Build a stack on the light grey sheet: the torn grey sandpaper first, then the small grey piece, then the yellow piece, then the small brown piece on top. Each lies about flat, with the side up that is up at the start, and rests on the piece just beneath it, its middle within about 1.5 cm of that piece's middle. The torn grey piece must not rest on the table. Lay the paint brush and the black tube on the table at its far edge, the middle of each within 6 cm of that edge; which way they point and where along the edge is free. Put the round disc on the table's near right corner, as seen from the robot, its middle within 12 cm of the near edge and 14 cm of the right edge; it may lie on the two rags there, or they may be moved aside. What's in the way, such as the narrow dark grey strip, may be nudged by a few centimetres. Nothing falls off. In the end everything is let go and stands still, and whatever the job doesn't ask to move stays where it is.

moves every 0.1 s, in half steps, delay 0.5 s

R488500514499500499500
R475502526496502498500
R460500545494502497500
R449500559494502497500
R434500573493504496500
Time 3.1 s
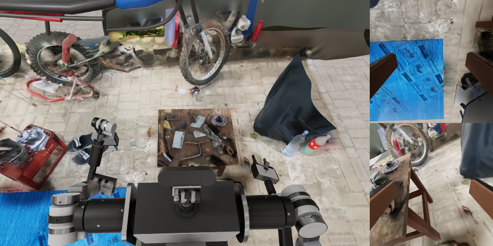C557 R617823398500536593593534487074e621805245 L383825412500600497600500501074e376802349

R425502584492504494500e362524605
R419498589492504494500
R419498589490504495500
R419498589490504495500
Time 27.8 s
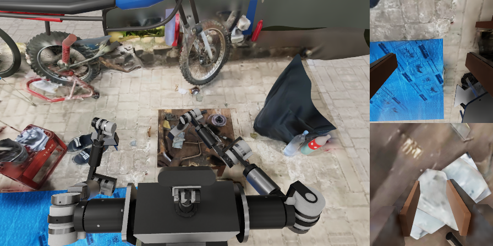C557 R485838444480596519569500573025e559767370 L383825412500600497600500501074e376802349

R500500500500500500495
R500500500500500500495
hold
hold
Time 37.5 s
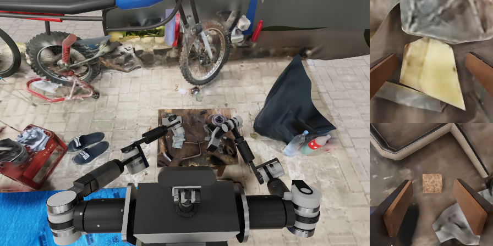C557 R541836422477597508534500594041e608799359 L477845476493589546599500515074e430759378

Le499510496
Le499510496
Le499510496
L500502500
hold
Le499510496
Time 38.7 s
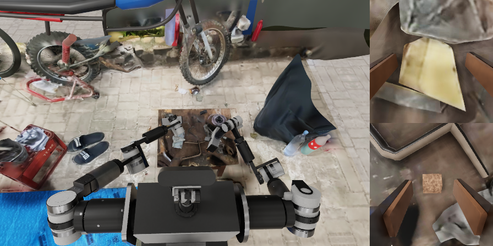C557 R541836422477597508534500594041e608799359 L477845476493589546599500515074e430758378

L500502500501500499495e499510496
L500502500500500500492
L501502499500500500492
L501502499500500500492
L499500499500500500492
L499500499500500500492
L500500500
L500500500500500500500
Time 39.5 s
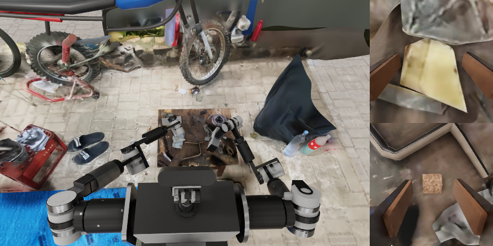C557 R541836422477597508534500594041e608799359 L477845476493588546599500515063e430760378

L490510501
L497500500
L500498497
L500496497
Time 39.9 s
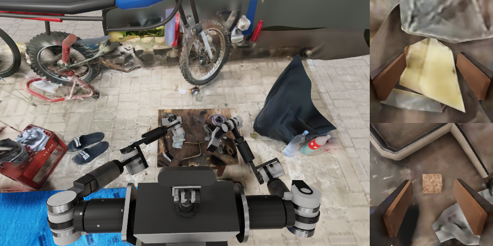C557 R541836422477597508534500594041e608799359 L477844476493588547599500515054e429760378

hold
hold
hold
L500500500500500500521
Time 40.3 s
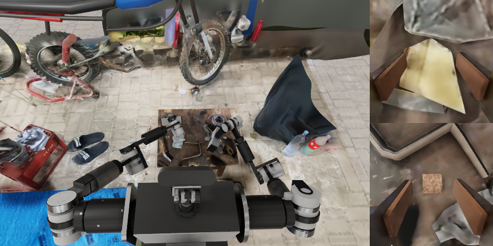C557 R541836422477597508534500594041e608799359 L476845475492588546599501515053e428761378

L500500500500500500521
L500500500500500500506
L500500500
hold
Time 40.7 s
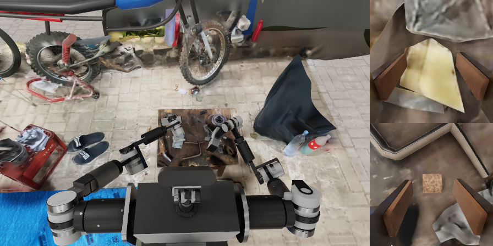C557 R541836422477597508534500594041e608799359 L476844475492588546599501515053e428761378

hold
L500502497
L500504494500498497500
L500504497
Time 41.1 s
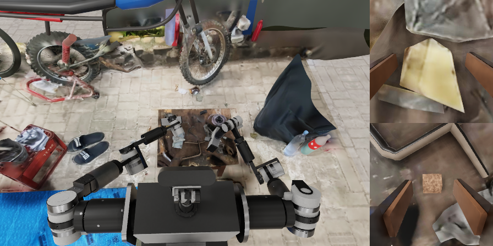C557 R541836422477597508534500594041e608799359 L476844475492588546599501515074e427762378

L500506500e513508491
Le513506491
L502504496
hold
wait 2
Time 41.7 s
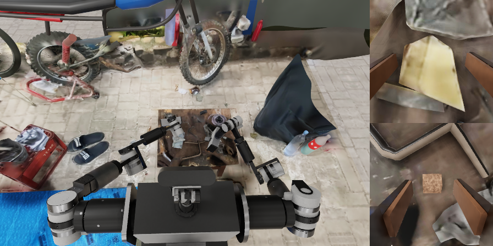C557 R541836422477597508534500594041e608799359 L476845475492588547599500516074e427763377

L500500500500500500495
L500500500500500500495
L500502500500500500492
L501502499500500500492
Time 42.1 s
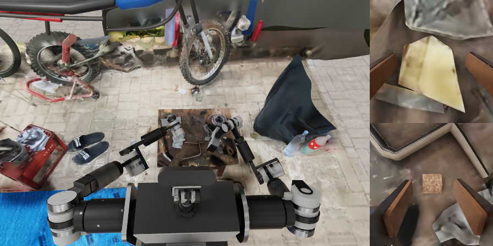C557 R541836422477597508534500594041e608799359 L476845475493588546599500516074e427764376

L501500499500500500492e507494499
L500500500
L500500500500500500504
L499496499500500500505
hold
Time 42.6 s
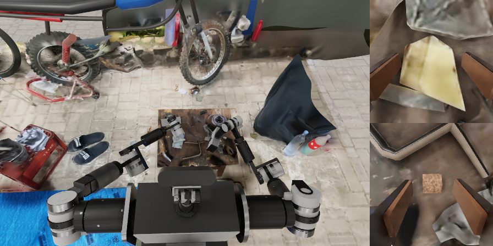C557 R541836422477597508534500594041e608799359 L476845475492588546599500516063e427764376

hold
hold
L499502499
L496504498
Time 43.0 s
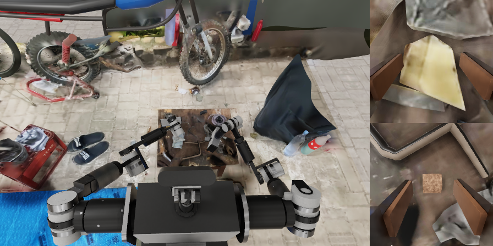C557 R541836422477597508534500594041e608799359 L476845474492588546599500516063e427764376

hold
hold
hold
hold
L500500500500500500495
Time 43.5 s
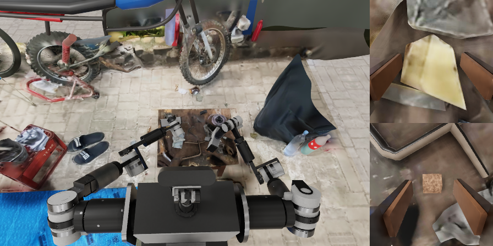C557 R541836422477597508534500594041e608799359 L475845474492588546599500516063e426765376

L500500500500500500495
L500500500500500500492
L500500500500500500492
L500500500500500500492
L500500500500500500495
L500500500500500500495
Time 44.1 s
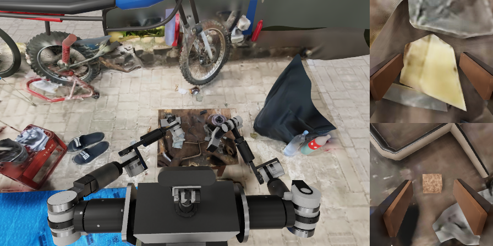C557 R541836422477597508534500594041e608799359 L475845474492588546599500516059e426765376

L501498499500500500506
L502496496
L500494492
L499496490
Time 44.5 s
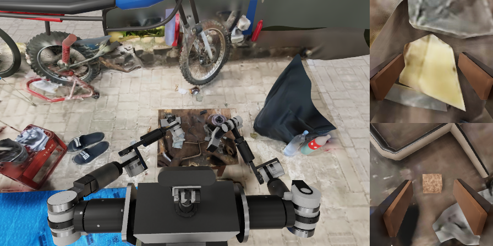C557 R541836422477597508534500594041e608799359 L475845474492588546599500516058e426765376

L500496492
L500494492
L500488492
L500486494e499512493
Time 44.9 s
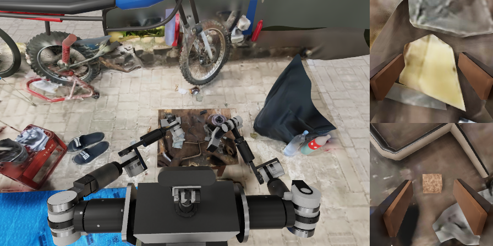C557 R541836422477597508534500594041e608799359 L475844473492588546599500516058e425766376

L500482497e502508493
L503482497
L500484500
L500486500
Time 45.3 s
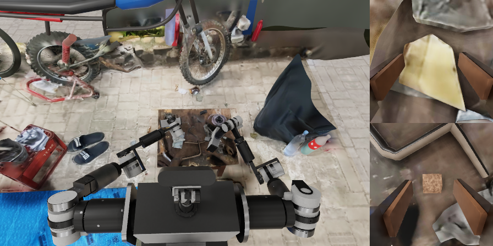C557 R541836422477597508534500594041e608799359 L475843471492588546599500516058e423769376

L500492500
hold
hold
hold
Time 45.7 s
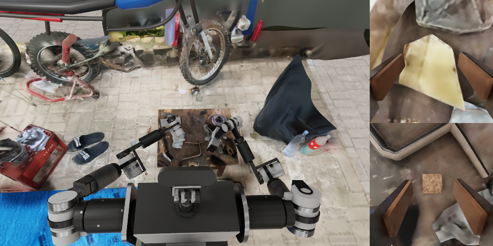C557 R541836422477597508534500594041e608799359 L475839471492588546599500516058e422770375

L505492490
L511486479
L518494458500494500500
L525500441500488500500
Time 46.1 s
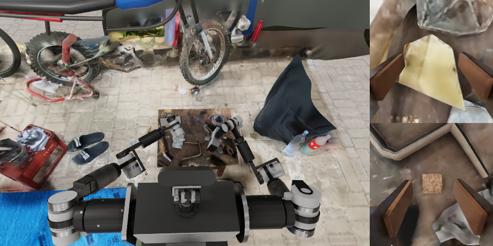C557 R541836422477597508534500594041e608799359 L475838471492588546599500516058e422770375

L533502427500486500500
L537502419499486499500
L533504427499488499500
L529504437500488500500
L520502454500492500500e522522471
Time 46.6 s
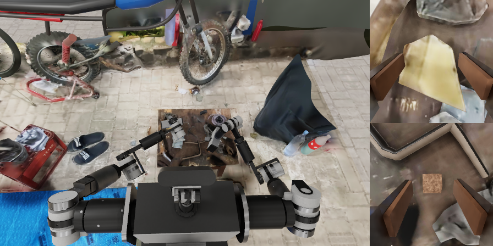C557 R541836422477597508534500594041e608799359 L478836462490588546598500521058e423774372

L515502467500496500500e518518475
L509502483
L503500497
hold
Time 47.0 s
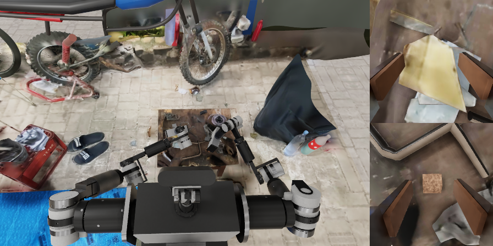C557 R541836422477597508534500594041e608799359 L485837447485588544595500531058e427780366

hold
L500510497
L500520494
L499520496
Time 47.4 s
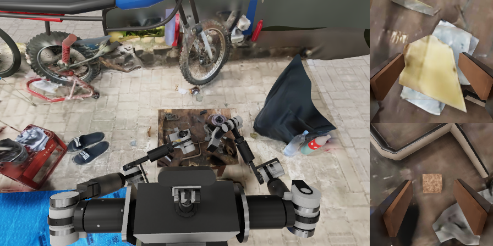C557 R541836422477597508534500594041e608799359 L487837443484588544594500533058e430782362

L499514499
L500508500
L500506500
L500504500500500500514
L500502500500500500512
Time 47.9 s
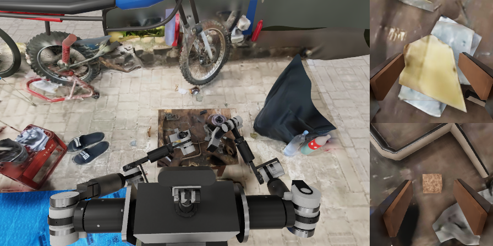C557 R541836422477597508534500594041e608799359 L487840442484588544594500533058e430783362

hold
hold
hold
hold
